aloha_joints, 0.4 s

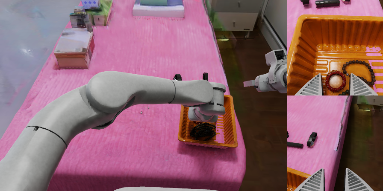R joints 26 -74 -75 -96 97 -45 -15, 712 -358 153, 70 12 -71, 18 -98 1, 36. L joints -43 -10 118 -61 -156 9 55, 633 -159 29, 53 -5 -85, -9 -100 1, 49. Camera -57 21 805, 72 5 -69, 5 -100 -2
[-0.745, -0.169, 2.062, -1.062, -2.726, 0.164, 0.954, 0.41, 0.448, -1.295, -1.308, -1.671, 1.689, -0.791, -0.270, 0.30]

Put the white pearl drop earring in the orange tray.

[-0.766, -0.157, 2.048, -1.086, -2.734, 0.167, 0.970, 0.43, 0.448, -1.295, -1.308, -1.671, 1.689, -0.791, -0.270, 0.31]
